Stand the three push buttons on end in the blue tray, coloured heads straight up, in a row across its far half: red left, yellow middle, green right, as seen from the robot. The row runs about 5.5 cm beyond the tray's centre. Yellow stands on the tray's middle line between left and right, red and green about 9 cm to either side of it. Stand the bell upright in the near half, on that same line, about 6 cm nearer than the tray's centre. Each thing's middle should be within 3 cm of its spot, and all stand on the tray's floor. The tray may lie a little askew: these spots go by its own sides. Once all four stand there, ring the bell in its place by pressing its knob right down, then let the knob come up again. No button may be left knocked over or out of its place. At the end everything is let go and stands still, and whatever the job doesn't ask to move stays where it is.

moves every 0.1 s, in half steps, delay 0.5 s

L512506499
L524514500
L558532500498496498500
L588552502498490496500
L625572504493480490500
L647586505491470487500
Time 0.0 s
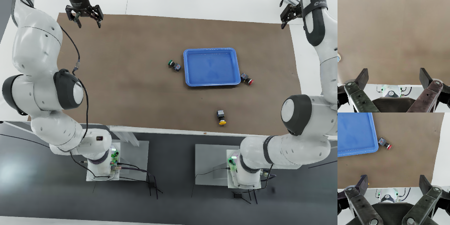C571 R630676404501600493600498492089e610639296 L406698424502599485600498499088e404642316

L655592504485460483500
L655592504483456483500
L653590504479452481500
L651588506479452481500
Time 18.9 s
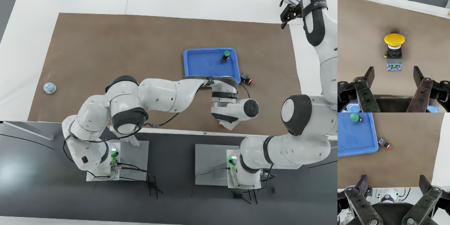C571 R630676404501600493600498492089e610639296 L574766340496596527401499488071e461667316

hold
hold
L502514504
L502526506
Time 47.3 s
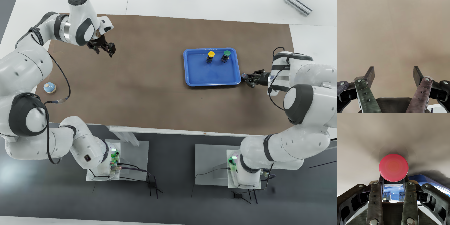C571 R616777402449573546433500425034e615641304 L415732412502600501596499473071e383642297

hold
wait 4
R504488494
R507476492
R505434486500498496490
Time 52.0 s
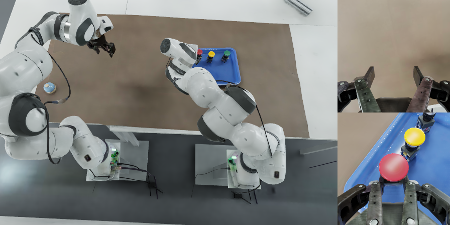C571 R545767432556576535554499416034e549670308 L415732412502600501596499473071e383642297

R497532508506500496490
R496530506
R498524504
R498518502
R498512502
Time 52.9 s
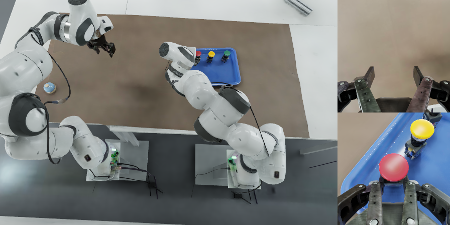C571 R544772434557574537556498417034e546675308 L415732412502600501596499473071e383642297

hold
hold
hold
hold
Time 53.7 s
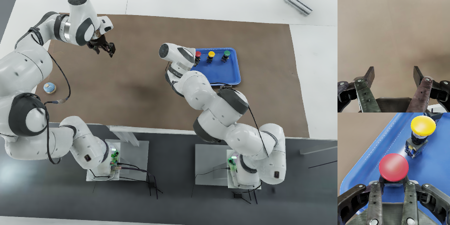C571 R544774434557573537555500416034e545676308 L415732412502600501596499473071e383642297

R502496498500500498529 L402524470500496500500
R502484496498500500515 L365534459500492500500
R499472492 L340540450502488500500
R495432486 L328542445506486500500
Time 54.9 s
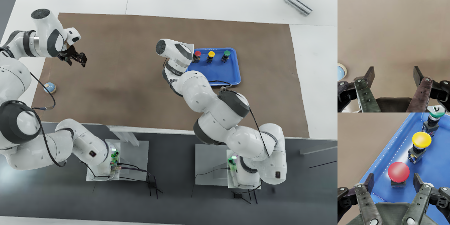C571 R541760435558571540555503416071e546673305 L373743401501600497599498487075e377644286

R674456433464494536500 L366564470501490508500
R654492436466492534500 L393558481499494510500
R620530438466490532500 L430538496497498510500
R610554441464488534500e612466489 L444532504497498510500
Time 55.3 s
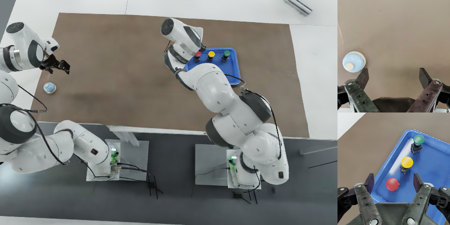C571 R547731432551578536553504415071e558659299 L349751393504600500600496497088e375645283

R577562451469486524500e551486489 L463518510497500508500
R601556457473488520500 L460522509498500506500
R622554458475490520500 L456528505
R656562458471492524500 L460530505
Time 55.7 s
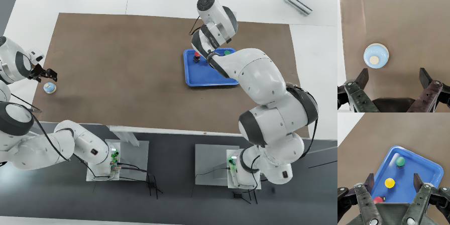C571 R573714429540587529551506414071e581644296 L331760386505600502600495503088e374645284

R678572457470494528500 L468532506
R678586457470494530500 L478520507
R670596457468492532500 L485510511
R646604461468492530500 L489504511
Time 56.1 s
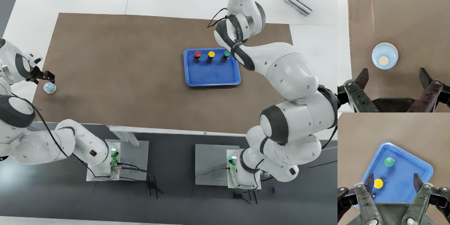C571 R587716426524595520553505415071e595640296 L326763385503600501600497504088e374645289

R624606464472492528500 L489500511
R592598472475490524500 L489500509
R572590473479490519500 L489500509
R546578473481490513500 L490502507
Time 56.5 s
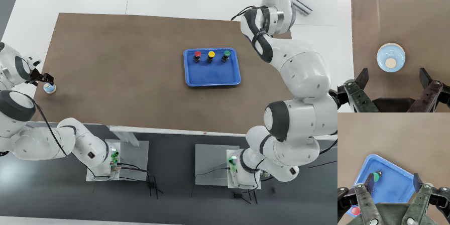C571 R614716424514598514552504415071e599640296 L323767385503600501600496504088e373645292

R528572472483490509500 L492502505
R512566471482488507500 L496502502
R502564470482488505500
R498562470482488505500
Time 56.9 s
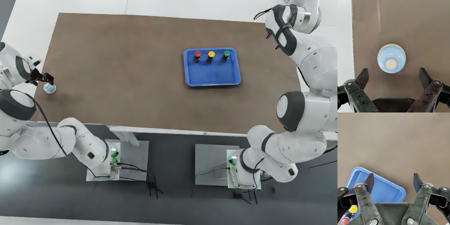C571 R636722422505600508551504414071e608640300 L322768385503600501600497504088e374645293

R496564470482488505500
R496564470482490505500
R496564470482490507500
R494560476486490507500
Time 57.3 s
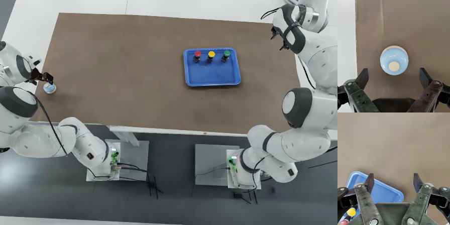C571 R641724423502600508551505414071e613641302 L321768386501600501600499503088e374644295

R495546486490494505500
R495528492494496502500
R498508496
R500496498
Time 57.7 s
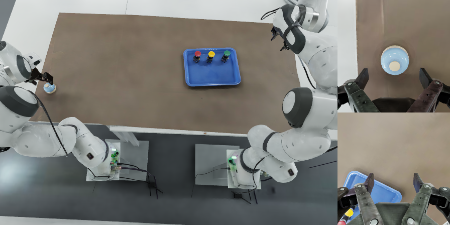C571 R642725421503600505552503415071e614641302 L321768386501600500600499503088e375644295

R502490498
R502490498
R504490498
R504490498
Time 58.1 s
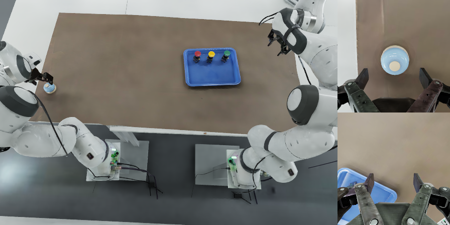C571 R641733419499600499555500417071e617642304 L321768386501600500600499503088e375644295

R504492496
R502494496
hold
hold
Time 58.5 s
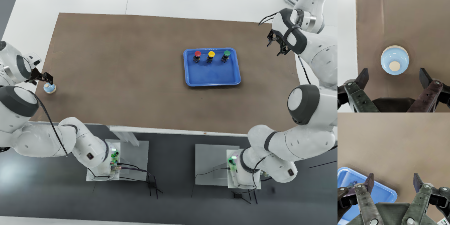C571 R640733419499600499556500417071e618642304 L321768386501600500600499503088e375644295

R498504498
R498504498
R498504498
R498504500
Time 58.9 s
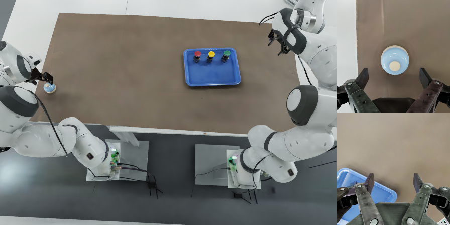C571 R641732419500600500555500417071e617641304 L321768386501600500600499503088e375644295

R498504500
hold
hold
hold
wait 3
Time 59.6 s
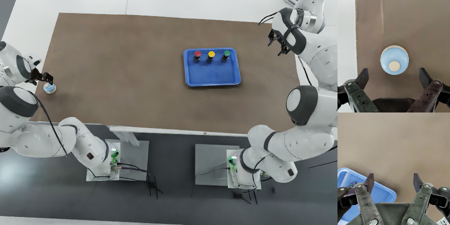C571 R641732419500600499555499417071e617641304 L321768386501600501600499503088e374644295

L500506498
L500514498
L498522498
L496530500
L496534502
L496536502
L494534502
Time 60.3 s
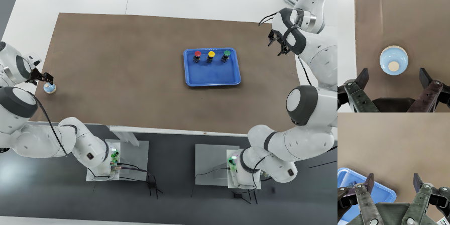C571 R641732419500600499555499417071e617641304 L321768386502600501600498503088e374645295

L492532503
L490532503
L488532505
L488528505
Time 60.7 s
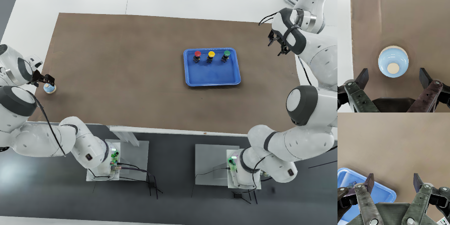C571 R641732419500600499555499417071e617641304 L322772385503600501600497504088e373645296

L488526507500496506500
L488516507500496506500
L486508507500496506500
L486502507498498506500
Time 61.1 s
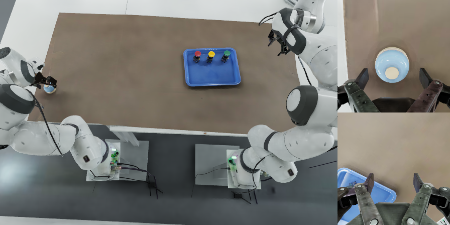C571 R641732419500600499555499417071e617641304 L322777385503600501600497503088e371646297

L482500507499498508500
L482500507499498508500
L482498507499496508500
L486498507498496506460
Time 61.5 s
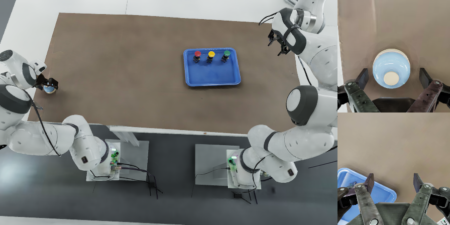C571 R641732419500600500555500417071e617641304 L323780385504600501600496503088e368647298

L488496507500498504460
L490496505500500502460
L494496502500500500460
L496498500500500500460
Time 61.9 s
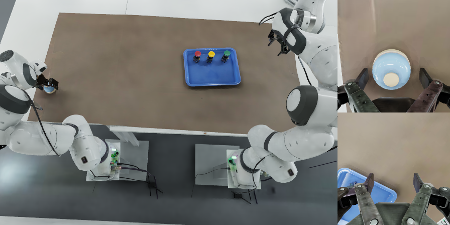C571 R641732419500600500555500416071e617641304 L323781385503600501600497503088e367648298

L500498500500500500460
L500500500500500500460
hold
hold
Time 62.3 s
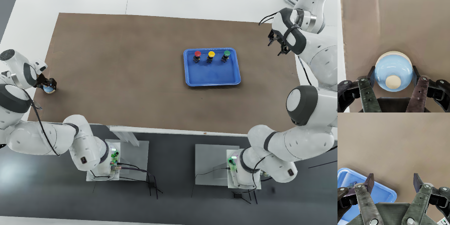C571 R641732419500600500555500416071e617641304 L321781386501600501600499504063e367648298

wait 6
L504486500
L506472500
L514464499
L520460497
L526462492
L529468488
L533472482
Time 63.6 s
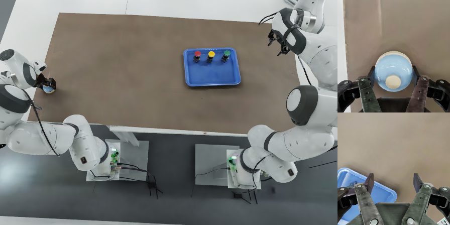C571 R641732419500600500555500417071e617641304 L321780386501600501600499504063e367648298

L535478478492500501490
L551480477492500501490
L565482478492500501490
L587482482492498499490
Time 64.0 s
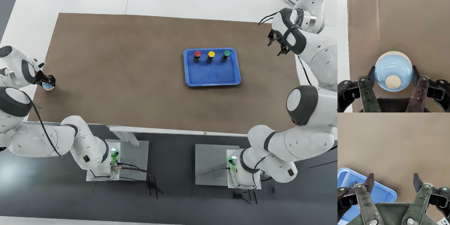C571 R641732419500600500555500417071e617641304 L323774389501600504600499504063e369647295

L603480483492498497490
L635478487494500496490
L664474490
L684478488
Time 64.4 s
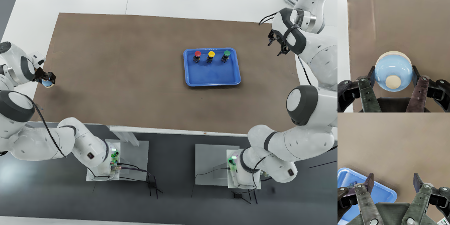C571 R641732419500600500555500417071e617641304 L326767389500600504600500503063e373645292

L693484484498502494490
L693492480498502494490
L691500476496502496490
L691506476494502496490
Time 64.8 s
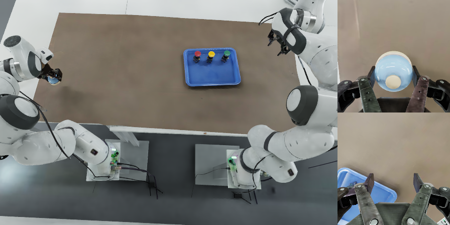C571 R641732419500600500555500417071e617641304 L340762391499600502600501505063e377644288

L693512476492502497490
L697518477490500495490
L699522477488500493490
L697526475488500493490
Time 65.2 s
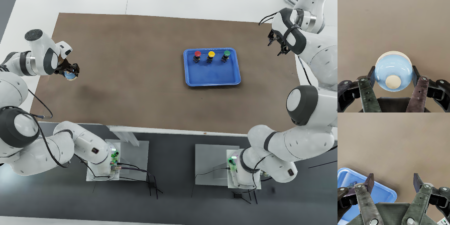C571 R641732419500600500555500417071e617641304 L366755394499600504600500505063e378644281

L693530478486500495490
L687538480486500499490
L685544486484500501490
L684548494484500503490
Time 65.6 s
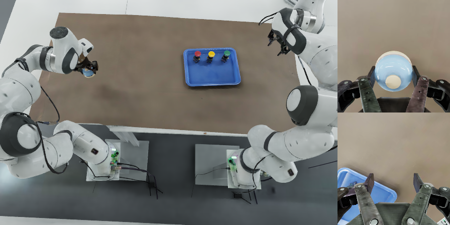C571 R641732419500600500555500417071e617641304 L393751396499600507600501504063e380644280

L684550500484498503490
L685554504484498503490
L685558504484498503490
L685560504484498503490
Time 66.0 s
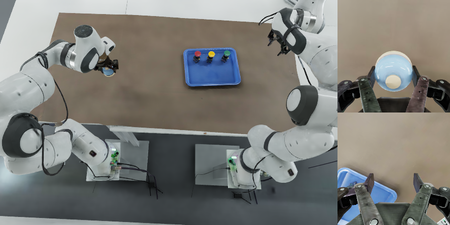C571 R641732419500600500555500417071e617641304 L421748396502600507600498503063e383642284

L685564504486498505490
L685566504486498505490
L685570504484498505490
L685574502484498505490
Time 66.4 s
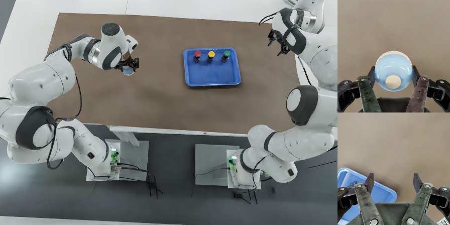C571 R641732419500600500555500417071e617641304 L448746397503600507600497503063e392640293

L683578502482498505490
L680582500482498505490
L682584500482498505490
L682590500482498505490
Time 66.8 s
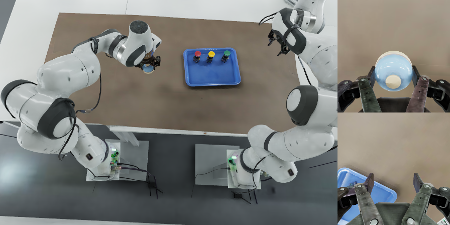C571 R641732419500600500555500417071e617641304 L475745399503600508600497503063e406640303

L682596498480498505490
L682604498480498507490
L682610500480498507490
L681622502480498507490
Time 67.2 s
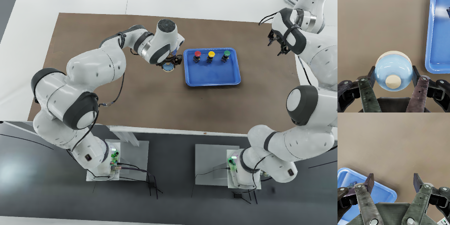C571 R641732419500600500555500417071e617641304 L502745402504600509600496503063e422644312

L679630503482498505490
L660642502482498505490
L642652499482498505490
L606658497482500505490
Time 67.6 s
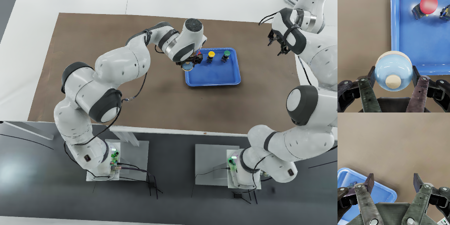C571 R641732419500600500555500417071e617641304 L528747403504600509600496503063e438652321

L576660495482500505490
L544646491482500505490
L519632487482498505490
L505612484482498503490
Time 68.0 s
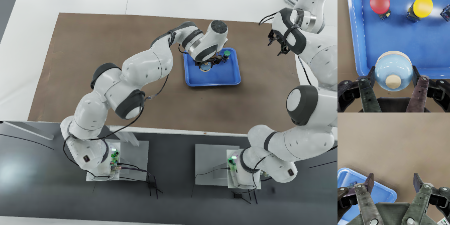C571 R641732419500600500555500417071e617641304 L553752405503600508600497504063e455668329

L495598478482498503490
L490590477480500503490
L488590475480500505490
L488592475480500505490
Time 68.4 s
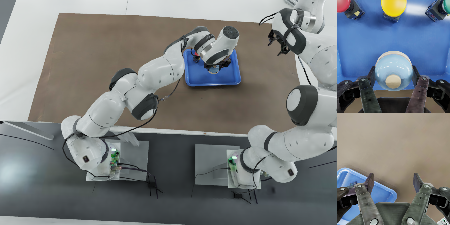C571 R641732419500600500555500417071e617641304 L565762407503600509600497503063e465684333

L488594475480500505490
L491596481484500503490
L493586488488502501490
L498562496494502500490
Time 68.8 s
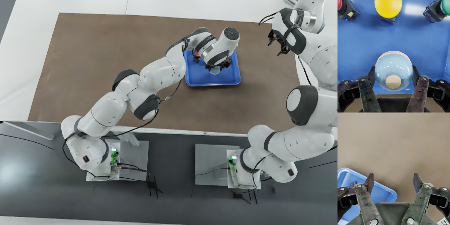C571 R641732419500600500555500417071e617641304 L567763408503600509600497503063e466688334

L502540498
L502526496
L504520496
L504516498
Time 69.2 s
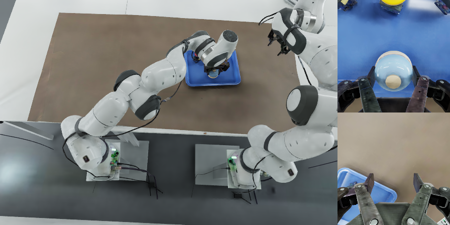C571 R641732419500600500555500417071e617641304 L565772405500600503600499505063e467690335

L502516498
L502514498
L502512498
L502512498
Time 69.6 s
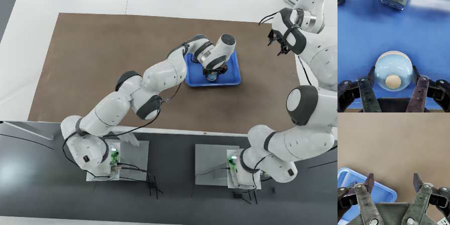C571 R641732419500600500555500417071e617641304 L565778405500600502600500505063e468693336

L502512498
L502512498
L500508498
L500508498
L500508498
L500506498498502498518
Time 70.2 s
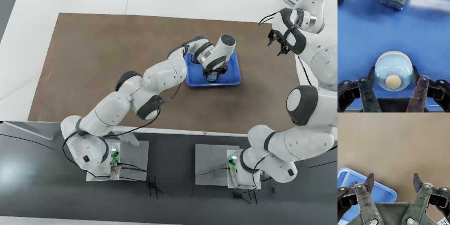C571 R641732419500600500555500417071e617641304 L565779405500600502600500505063e468693336

L500506498498502498518
L500504498498500498518
L498504498500500500515
L496492498
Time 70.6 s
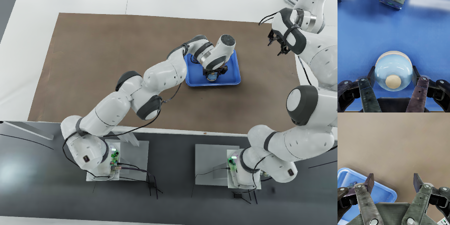C571 R641732419500600500555500417071e617641304 L565779405500600501600500504063e468694336

L496482496
L496454496
L496428496
L492404497
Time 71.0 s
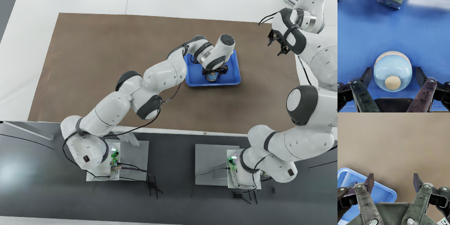C571 R641732419500600500555500417071e617641304 L566780405501600501600499504080e468694336

L488392495
L484406493
L484426495
L484456495498500504460
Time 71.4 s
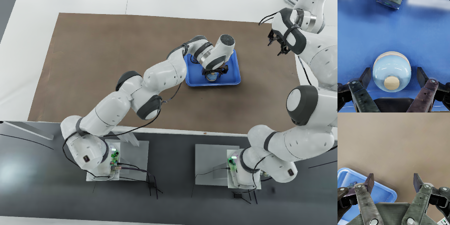C571 R641732419500600500555500417071e617641304 L567779405502600501600498504081e468694336

L484476495498500504460
L486486495498500504460
L486488495498500504460
L486488495498500504460
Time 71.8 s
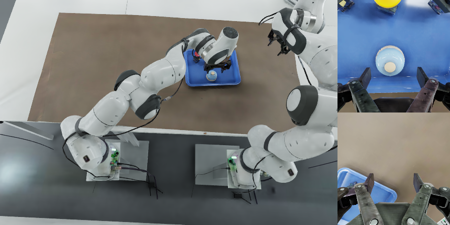C571 R641732419500600500555500417071e617641304 L567766405503600501600497504081e467691336

L486488495498500504460
L488488495498500504468
L490488497500500504482
L494490498
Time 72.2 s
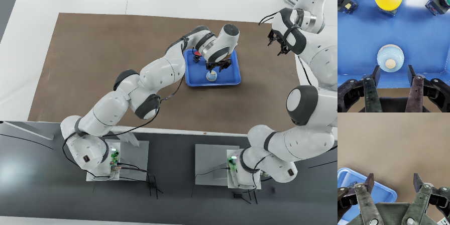C571 R641732419500600500555500417071e617641304 L567763406503600501600497504046e466690336

L496494500
hold
hold
L498504502
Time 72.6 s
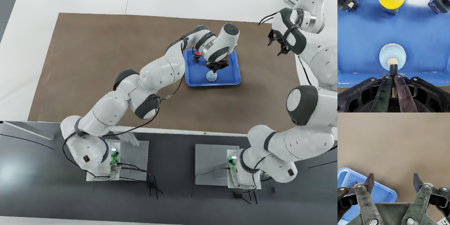C571 R641732419500600500555500417071e617641304 L566763405502600500600498504001e466690336

L498504502
L498504502
L498504502
L500504502
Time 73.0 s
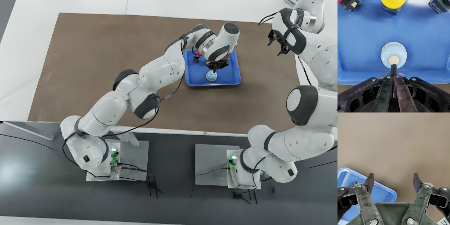C571 R641732419500600500555500417071e617641304 L565761405501600500600499504000e466689336

hold
hold
hold
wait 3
L502508502
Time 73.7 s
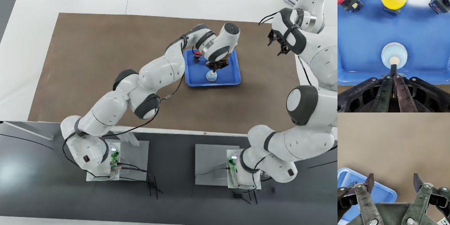C571 R641732419500600500555500417071e617641304 L565761405501600501600499503000e466689336

L502512502
L502518504
L504520504
L504518506
L506518506
L506518506
L504518506
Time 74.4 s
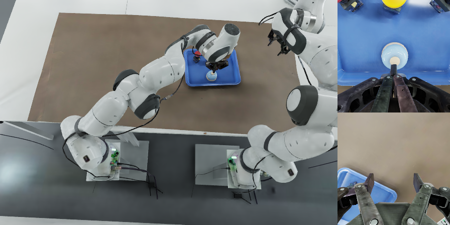C571 R641732419500600500555500417071e617641304 L565763404500600500600500503000e466690336

L504518504
L504518504
L504516504
L504518504
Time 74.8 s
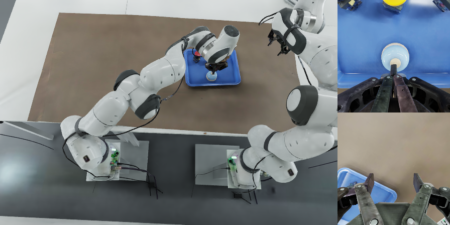C571 R641732419500600500555500417071e617641304 L565765404499600500600501503000e467691336

L504518504
L504520504
L504522504
L504528504
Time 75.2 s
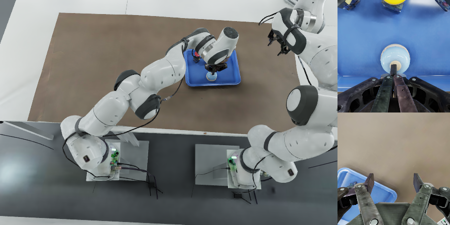C571 R641732419500600500555500417071e617641304 L565768404499600500600501503000e467691336

L504532504
L500500500500500500500
hold
hold
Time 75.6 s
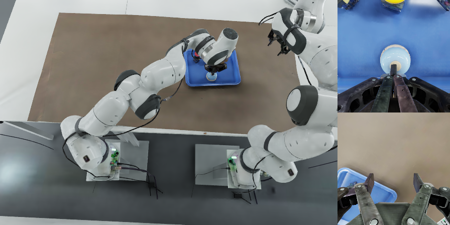C571 R641732419500600500555500417071e617641304 L565769404499600500600501503000e467691336

hold
L500488500
L500476500
L492440501
L486406499
L464372498500500500528
L442352500500500500528
L408358498500500500540
L377376494498500500540
L361412487496502500540
L355440483496502500540
L370466480498502500532
